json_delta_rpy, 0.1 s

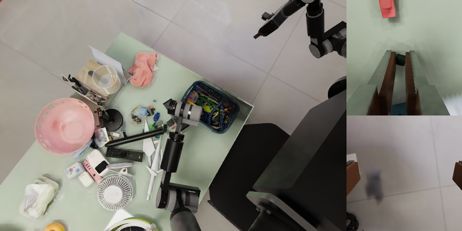R 407 -479 158, 28 1 -96, -2 -100 -2, 74. L 432 76 14, -5 -13 -99, 96 -29 -1, 7. Camera 268 311 1146, 18 -20 -96, -76 -66 0

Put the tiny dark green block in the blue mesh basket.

{"left": {"position": {"x": -0.9, "y": 2.0, "z": 4.5}, "grip": 0.00}}
